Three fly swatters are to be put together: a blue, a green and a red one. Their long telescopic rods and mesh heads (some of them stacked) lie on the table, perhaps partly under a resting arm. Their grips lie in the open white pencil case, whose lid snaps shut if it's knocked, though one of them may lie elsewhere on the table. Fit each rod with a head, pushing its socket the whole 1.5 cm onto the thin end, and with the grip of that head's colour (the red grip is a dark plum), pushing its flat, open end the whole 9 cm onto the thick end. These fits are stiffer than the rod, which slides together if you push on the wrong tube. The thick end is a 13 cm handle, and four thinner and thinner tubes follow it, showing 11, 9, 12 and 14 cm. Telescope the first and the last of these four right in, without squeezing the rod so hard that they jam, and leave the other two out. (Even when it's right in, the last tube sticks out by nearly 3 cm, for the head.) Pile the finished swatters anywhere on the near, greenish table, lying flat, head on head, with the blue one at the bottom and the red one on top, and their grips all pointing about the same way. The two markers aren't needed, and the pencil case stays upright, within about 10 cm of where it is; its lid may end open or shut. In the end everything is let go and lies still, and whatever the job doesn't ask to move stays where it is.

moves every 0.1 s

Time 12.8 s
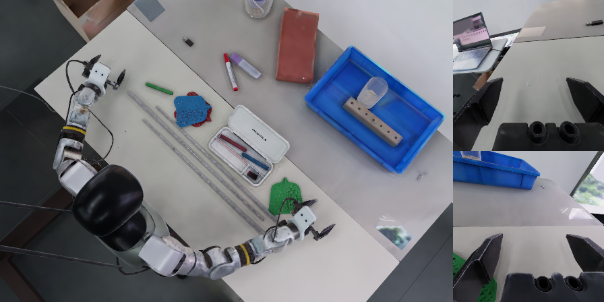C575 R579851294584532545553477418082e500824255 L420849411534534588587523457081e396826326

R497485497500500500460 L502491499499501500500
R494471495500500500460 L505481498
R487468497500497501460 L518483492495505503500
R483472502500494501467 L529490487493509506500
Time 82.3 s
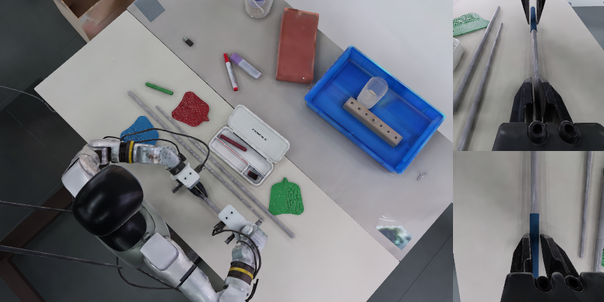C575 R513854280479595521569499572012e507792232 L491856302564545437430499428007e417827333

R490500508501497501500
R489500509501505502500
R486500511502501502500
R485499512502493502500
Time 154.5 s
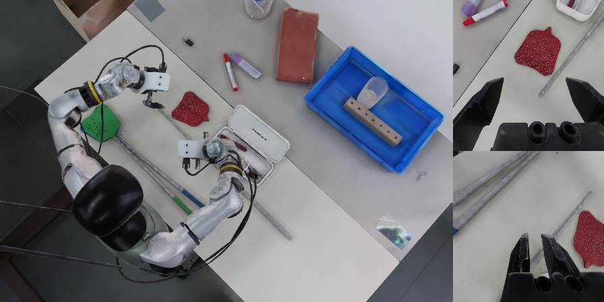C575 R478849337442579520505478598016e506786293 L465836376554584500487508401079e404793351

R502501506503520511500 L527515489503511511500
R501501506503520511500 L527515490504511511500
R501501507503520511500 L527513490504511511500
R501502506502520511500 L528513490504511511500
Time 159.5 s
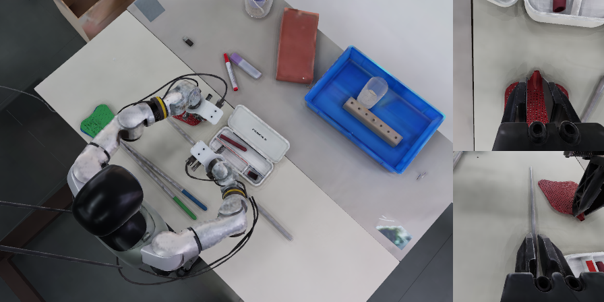C575 R482858344450557565570482569006e510800284 L490859366525597492447507416017e443800346

R501491497 L497486499
R501490484497499505500 L487483500499502501490
R501492473495499509500 L479483499499504501490
R501494469495499510500 L471488498499506501490
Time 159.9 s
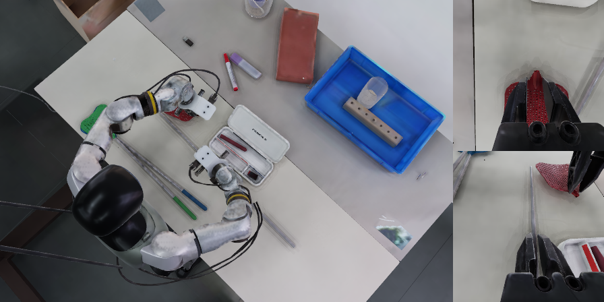C575 R485855338448557563571488569006e513797280 L483855368522597493447506416017e435798350

R497494471496499511500 L467492495498507501490
R497496472496499510500 L466494495498508501490
R497497481497499508500 L480495495499506499490
R496498490499499505500 L480495496499506499490
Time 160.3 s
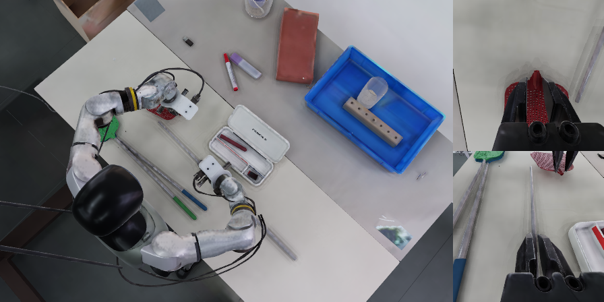C575 R485854330442555560571497570006e515795274 L470854368519598491441503419017e423797353

R496499496500499503500 L474495499499506499490
R498499496 L465494502499506500490
R499500497 L479494498498506499490
R499500497 L480493499498506498490
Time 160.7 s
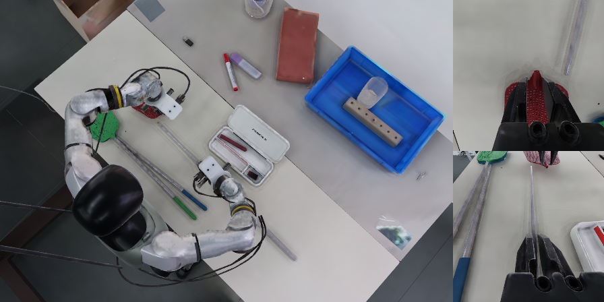C575 R485854329442554560571498571006e515795274 L458853369516598488437501422017e413795353

R498500498 L478494500499505498490
R498500498 L474494501499504499490
R498500498 L482494499499505498490
R498500499 L489494500500504498490
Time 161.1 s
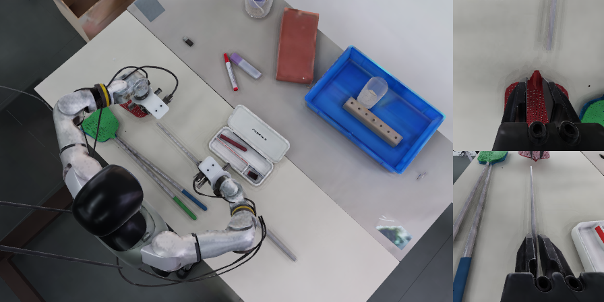C575 R485854329441554560571498571006e515795274 L449853369514598487434499425017e407793352

L492495498500503498490
L493496496500503499490
L493497496
L498497498
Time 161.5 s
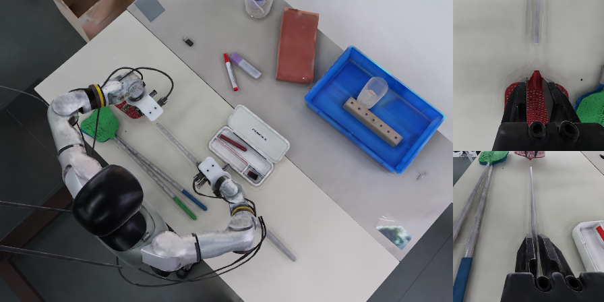C575 R484854329441554560571499571006e515795274 L445852368512598486431498427017e404791352

L503497498
L507497497
L508498496
L509498495
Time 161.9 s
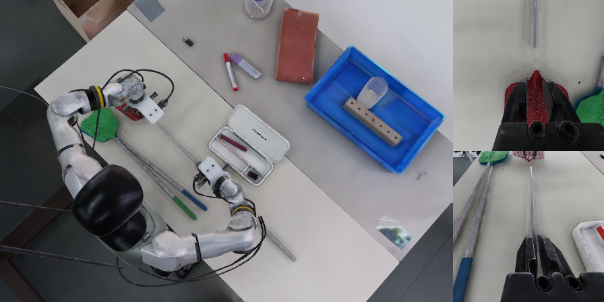C575 R484854329441554560571499571006e515796274 L446853366512598486431498427017e404791352

L508498497
L506497499
L505497501
L504497501
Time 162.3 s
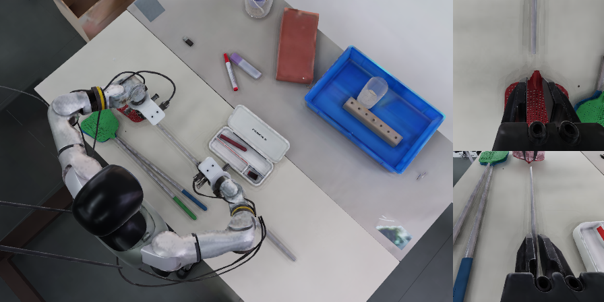C575 R484854329441554560571499571006e515796274 L447853365513598486431498427017e404792352

L504497502
L504497502
L503497501
L503497501
L501498501
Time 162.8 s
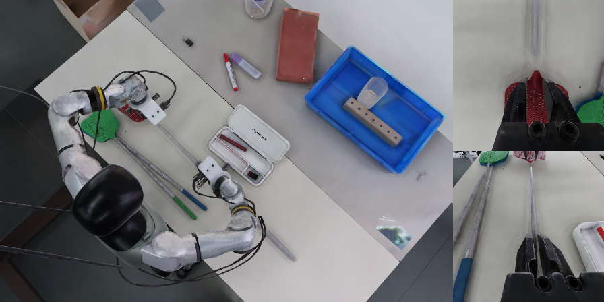C575 R484854329441554560571499571006e515796274 L448852365514598486431500427017e404792352

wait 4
L501502499
L503504497
L504506496
L504507495
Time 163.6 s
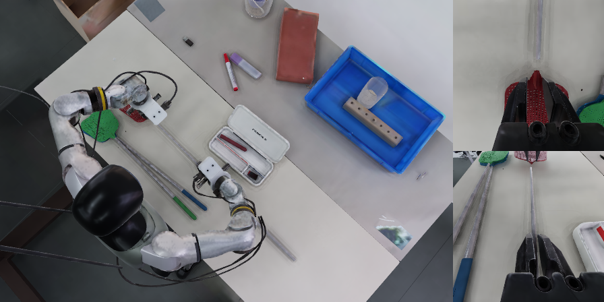C575 R484854329441554560571499571006e515796274 L449853365515598486432500427017e405792352

L503505494
L503503493
L501503495
L501503496
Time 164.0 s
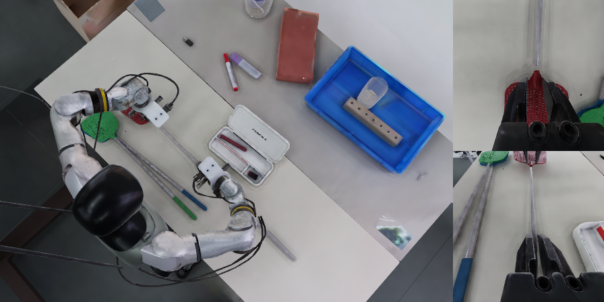C575 R484854329441554560571499571006e515796274 L450853363515598486432500427017e405793352

L500502498
L500502498
L500502498
L500502498
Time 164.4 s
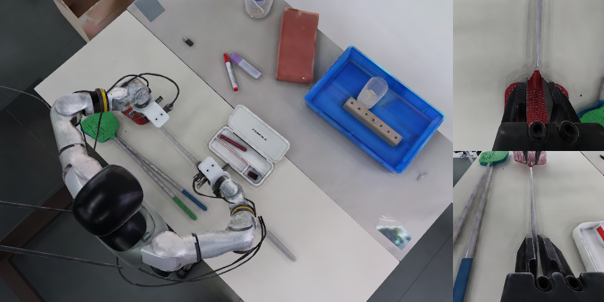C575 R484854329441554560571499571006e515796274 L450854363515598486432500427017e405793352

hold
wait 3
L501500500
L502500499
L503500498
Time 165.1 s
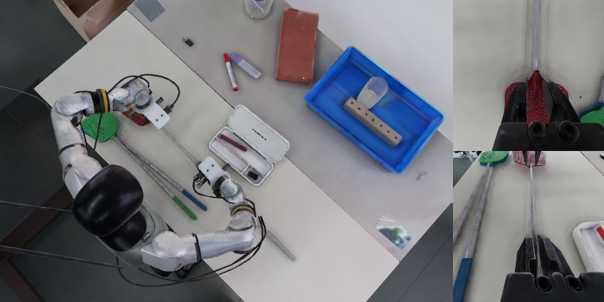C575 R484854329441554560571499571006e515796274 L451854362514598486432499427017e406793352

L504501497
L503500497
L503500498
L502499499
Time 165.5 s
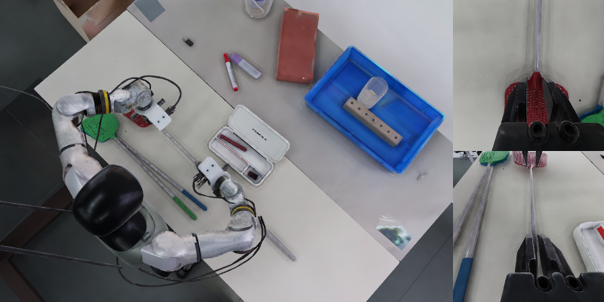C575 R484854329441554560570499571006e515796274 L452854361514598486432499427017e406793352

L502500499
L502500499
hold
hold
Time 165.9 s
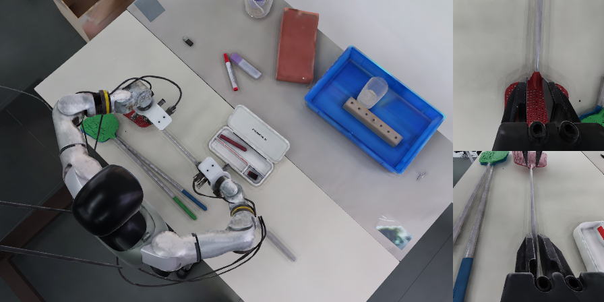C575 R484854329441554560570499571006e515796274 L452854361514598486432499427017e407794352

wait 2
R494501506 L506502494
R488503512499500500500 L511504489499500499490
R484504516 L514506486
R483504518498500499500 L515505486499500498490
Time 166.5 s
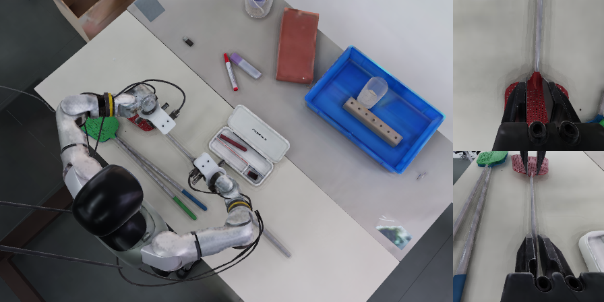C575 R481855332441554560571500571006e514797277 L454856359514598486432499427017e408795352

R485504517 L514505486
R487503515499500498500 L513504488498500498490
R491503511 L511504490
R492502510 L509502492
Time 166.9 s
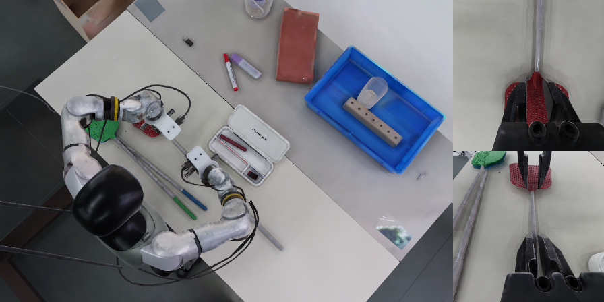C575 R476856337441555559571500571006e512798282 L459858354516598485432499427017e411797353

R493501508 L507502494
R493501507499500499500 L506501494
R495500506 L506500494
R495500507 L506500494
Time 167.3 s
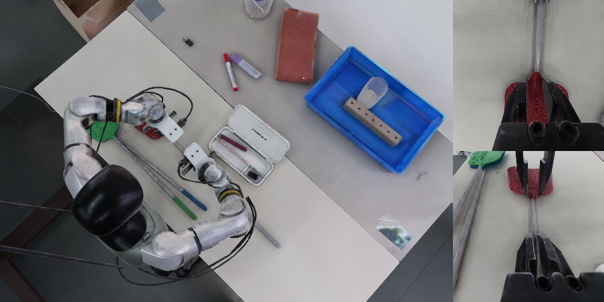C575 R474857339442556559571500570006e511799284 L460859353515598485433499426017e412798353

R495499507 L507499494
R495499506 L506499495
R495498505 L507498494499502498490
R496498505 L506498494499503498490
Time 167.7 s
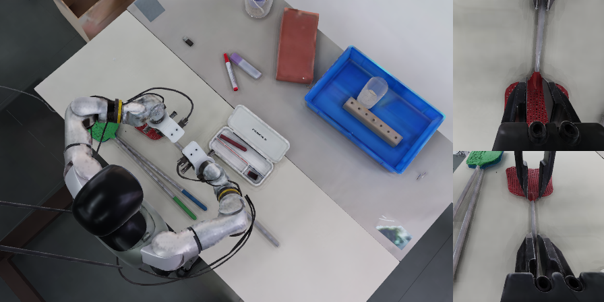C575 R473857340442557559571500570006e510799284 L460859353515598486434499425017e413799353

R497497504 L507497493499503498490
R497497503 L506497493498503498490
R497497503 L506497493498503498490
R497497503 L507497493498504498490
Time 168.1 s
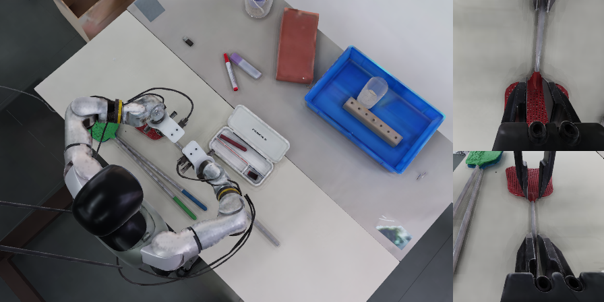C575 R473857341442557558571500570006e510799285 L461859353515598487434500425017e413799353

R497497503 L506497493498504498490
R497498502 L505497494498503498490
R498498501 L505498495498503498490
R498499501 L504498495498502498490
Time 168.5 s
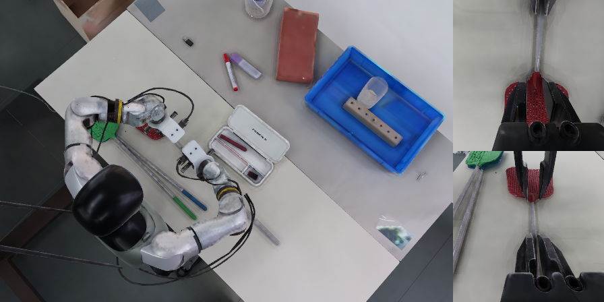C575 R473857341442557558571500571006e510799285 L461859353515598486433500425017e413799353

R498499501 L504498495
R498499501 L504499495
R498499501 L503499496
R498499501 L502499497
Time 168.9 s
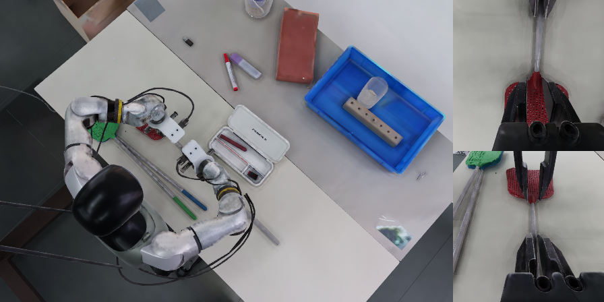C575 R473857341442557558571500571006e510799285 L461859353516598485433500426017e413799353

R498499501 L502499497
R498499501 L502499498
R498499501 L501499498
R498499501 L501499498
R498499501 L501499498
L502499498
R498499501 L502500498
R498499501 L501500498
R498499501 L501499498
L501499498
L501500498
L501500498
L502500497
L503500496
L503500496
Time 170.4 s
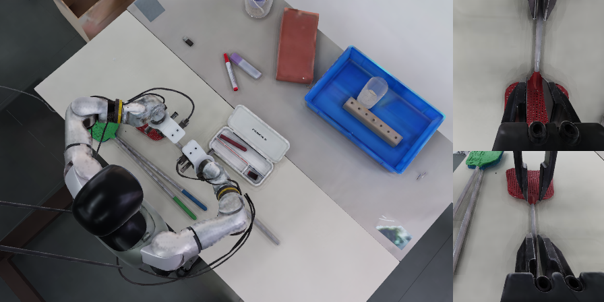C575 R473857341442557558571500571006e510799285 L462859352516598485433500426017e413799353

R498499501 L503499497
R498499501 L503499497
R498499501 L503499497
R498499501 L503499497
R498499501 L503499497
R498499501 L503499497
R498499501 L502499497
R498499501 L502499497
R498499501 L502499497
R498499501 L502499497
R498499501 L503499497
R498499501 L503499497
R500499499 L500499500
R501499498 L498499502
R501499498 L499499501500502500514
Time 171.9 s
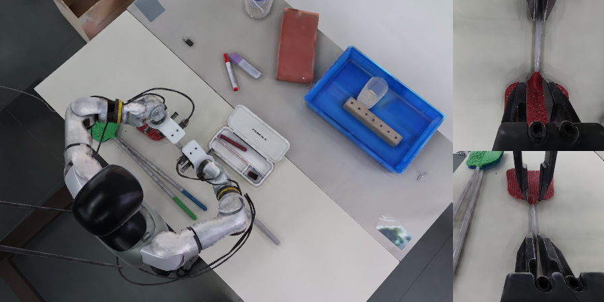C575 R473857341442557558571500571006e510799285 L462858352517597484432500427018e413799353

R500500498 L499500500500501500511
L497501503501499501507
R501501498 L492503512503495503500
R501501497 L491504512503495503500
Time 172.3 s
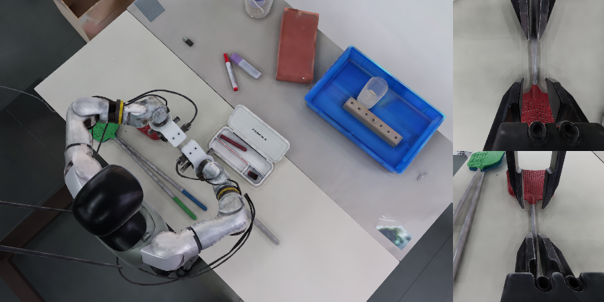C575 R472856341441556559571500571006e510799285 L464858349518596481429500430027e414799353

R501501497 L491504512503495503500
R502501498500500499514 L493503509503496503500
R503502498500500499514 L494503506502497502500
R502502498499500499509 L496502503
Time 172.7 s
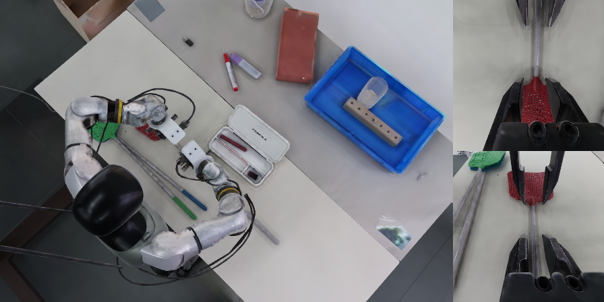C575 R472856341441556559570499571018e510799285 L462858351517597483431499427027e413799353

L498501502
hold
hold
hold
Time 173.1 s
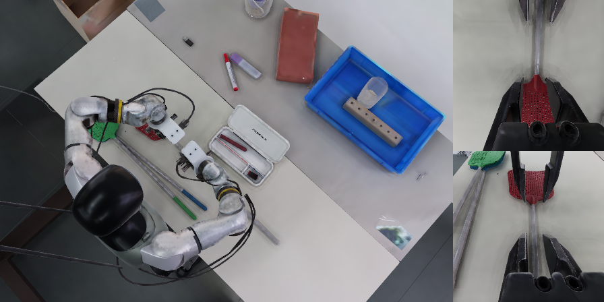C575 R472857340441556558570500571019e510798284 L462858352516597484432499427027e413798353

R503487498 L501491499
R505473497 L502482498499500499500
R513477486498500499500 L509482491496500496500
R518490476496500499500 L516487484493500493500
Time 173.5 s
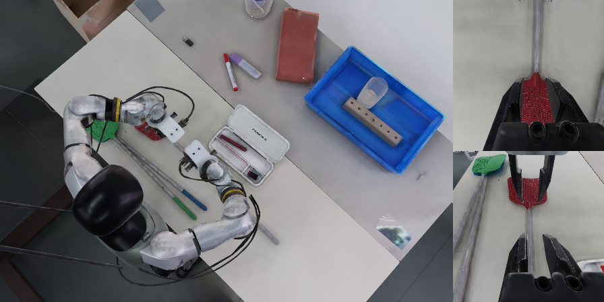C575 R477850338444558559571499570019e513792281 L463854351518597483432500427027e413797353

R521498473496500498500 L518492482492500492500
R521500473497499497500 L520495480491500491500
R522499472498498497500 L522497479491500490500
R525500471497498497500 L524497477490501489500
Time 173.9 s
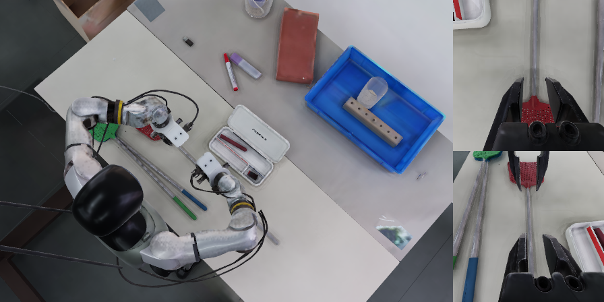C575 R487850328447563556572499569019e516788273 L469853344527592473431499427027e414800352

R516500480498498499500 L517497485493500492500
R517500480498498499500e503499481 L517497486493500492500
R522501477498499498500e503499478 L520497483492500491500
R529501472497500496500 L524498478490500490500
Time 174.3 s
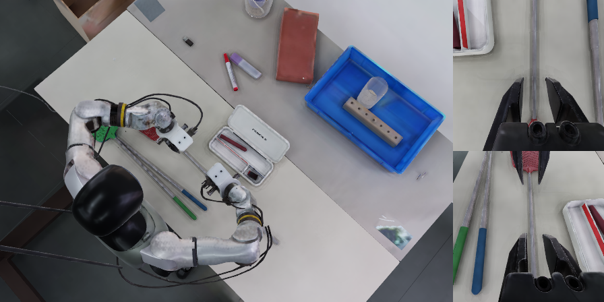C575 R494850319448566554571500570019e517786266 L475854338535587465431499428027e415803352

R518501481498499497500 L518497485493500493500
R519502480498499498500 L517497486493500492488
R523503476497500498500 L519497483491500491488
R530503470496501497500 L523497478489500489493
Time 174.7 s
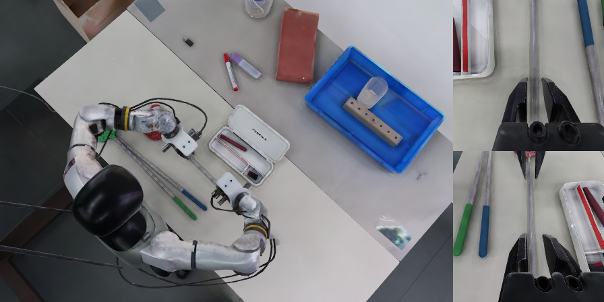C575 R502850312450569552571499570019e517785261 L481854332543580457431498428016e417807350

R520503478497500498500 L517496485493500492500
R521503478497499498500 L517496485493500492500
R524503475497500497500 L520496482492500491500
R531503470496501496500 L523497478490500490500
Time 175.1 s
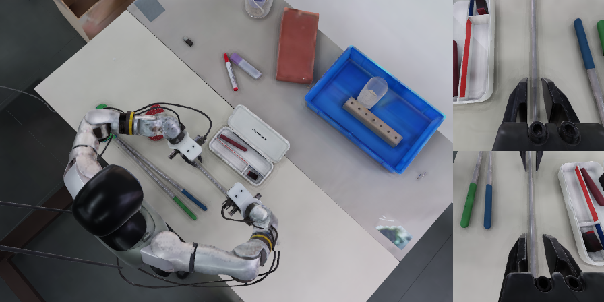C575 R510850303452573549571499571019e517785257 L487854326550571451431498428016e420811348

R522503478497500497500 L516496486493500492500
R522503478497500498500 L516496486492500492500
R523502477498501498500 L517496484492500492500
R525501477498502497500 L518497483492500492500
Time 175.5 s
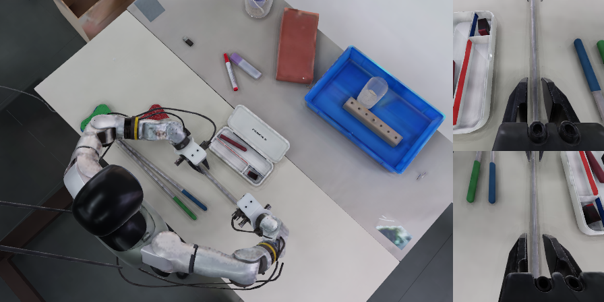C575 R516851296453575546570500572019e517786255 L491854321555564446431498428016e422815346

R523500482499502497500 L515496486493500493500
R518500486499502498500 L512496489494500494500
R516500488 L510496490495500495500
R512500490499501498500 L508496491496500496500
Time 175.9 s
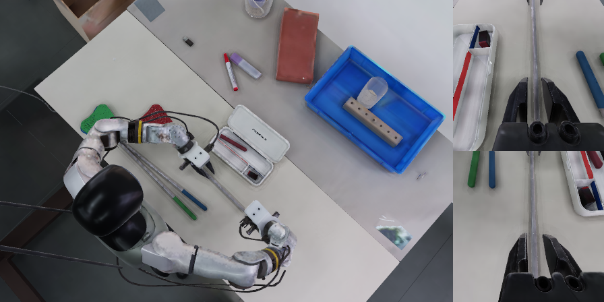C575 R523851290455577545570500571019e517788253 L496854318559556442431498428016e424818343

R511501491 L507496492496501496500
R509501492 L507496492497501496500
R510501492 L506497492497501497500
R509501493 L506497492497501497500
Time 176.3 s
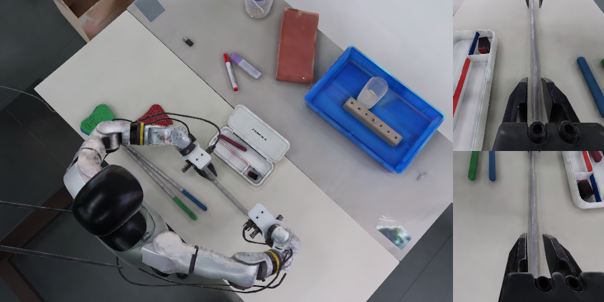C575 R525851288456578544570500571019e517789253 L497853316560553441431498428016e425819342

R509501493499501499500 L506497493497500497500
R507501494 L505497494497500497500
R505501496 L503496495498500498500
R503501497 L502496496
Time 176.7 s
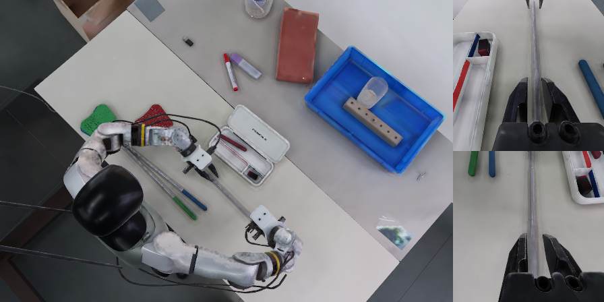C575 R526851287456578544570500571019e516790253 L498854315561551440431498428016e426819342

R503501498 L502496495
R502501497 L501496495
R503501498 L501496495
R502501498 L501496496
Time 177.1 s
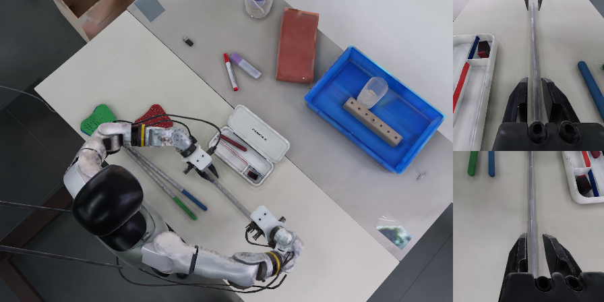C575 R527851287456579544570499571019e516790253 L499853315562551440431498428016e426819341

R502501498 L501498498
L501498498
hold
hold
